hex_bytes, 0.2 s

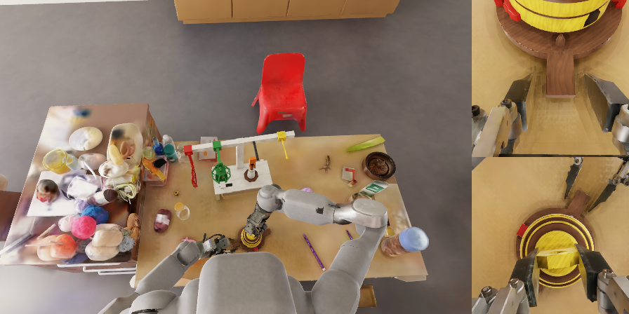R 63 1323 281, -20 95 -26, -82 -1 58, 36. L -19 1437 251, 66 71 25, 35 0 -94, 45. Camera 1451, -1 89 46, 100 1 0

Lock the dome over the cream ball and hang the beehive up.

7E67FD839800800800FFF8008008008008008007DC
